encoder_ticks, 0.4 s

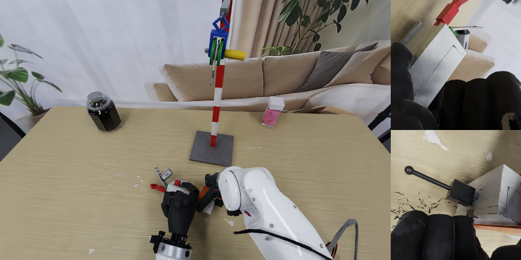R joints -82 -78 61 -100 -76 21 65, 378 -63 44, -30 52 -80, -81 30 50, 87, tips -29 -84 212, -12 -205 208, -4 -128 129, 4 -129 100, 23 -132 101. L joints 93 -72 -34 -85 141 48 -21, 390 46 63, 65 15 -75, 76 -17 62, 46, tips -23 130 200, -13 187 194, -21 139 96, -6 135 87, 10 128 81. Camera 161 -12 621, 68 1 -74, 0 -100 -1
1111,1157,2737,914,1186,2291,2790,87,-29,-84,212,-12,-205,208,-4,-128,129,4,-129,100,23,-132,101,3104,1228,1666,1079,3652,2595,1805,46,-23,130,200,-13,187,194,-21,139,96,-6,135,87,10,128,81

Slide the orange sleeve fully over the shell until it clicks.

1112,1157,2736,914,1185,2292,2790,37,-23,-88,213,-6,-199,208,-4,-128,129,4,-129,100,23,-132,101,3104,1228,1667,1079,3652,2596,1805,0,-23,130,200,-14,188,194,-21,139,96,-6,135,87,10,128,81
